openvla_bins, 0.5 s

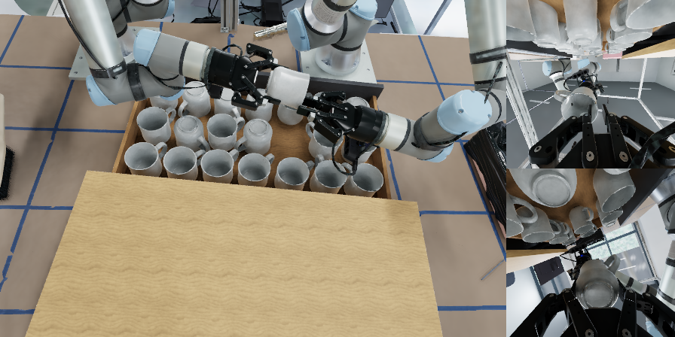R 65 -183 729, 96 26 6, 25 -95 16, 74. L 110 -136 713, -96 -28 -5, -21 83 -52, 26. Camera 795, 7 -49 -87

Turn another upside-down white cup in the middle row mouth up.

128 128 128 128 128 128 99 121 126 128 128 128 128 68
